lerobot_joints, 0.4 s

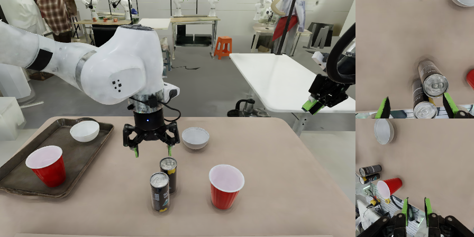R joints 11 -11 -29 -116 23 91 -29, 454 -447 251, -9 53 -84, 14 -83 -54, 30. L joints -28 -8 -19 -127 -4 122 -47, 343 33 155, 0 -3 -100, 5 -100 3, 84. Camera -90 -35 569, 83 0 -55, 0 -100 1
{"right_j1.pos": 11.5, "right_j2.pos": -10.6, "right_j3.pos": -28.7, "right_j4.pos": -115.7, "right_j5.pos": 23.3, "right_j6.pos": 91.0, "right_j7.pos": -29.0, "right_grip.pos": 35, "left_j1.pos": -28.3, "left_j2.pos": -8.4, "left_j3.pos": -19.5, "left_j4.pos": -127.5, "left_j5.pos": -3.8, "left_j6.pos": 121.6, "left_j7.pos": -47.1, "left_grip.pos": 100}

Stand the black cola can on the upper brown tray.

{"right_j1.pos": 11.5, "right_j2.pos": -10.6, "right_j3.pos": -28.7, "right_j4.pos": -115.7, "right_j5.pos": 23.3, "right_j6.pos": 91.0, "right_j7.pos": -29.0, "right_grip.pos": 36, "left_j1.pos": -29.1, "left_j2.pos": -3.8, "left_j3.pos": -21.2, "left_j4.pos": -123.7, "left_j5.pos": -1.2, "left_j6.pos": 121.4, "left_j7.pos": -49.2, "left_grip.pos": 100}
